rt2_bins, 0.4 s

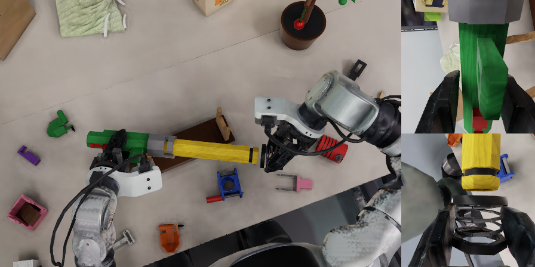R 205 -116 168, -24 61 -76, 76 -38 -54, 41. L 326 122 151, 75 -40 -52, -50 17 -85, 30. Camera 66 65 940, 28 -10 -96, -33 -94 0

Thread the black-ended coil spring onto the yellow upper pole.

0 129 130 127 128 128 128 139 128 128 128 128 128 128 255
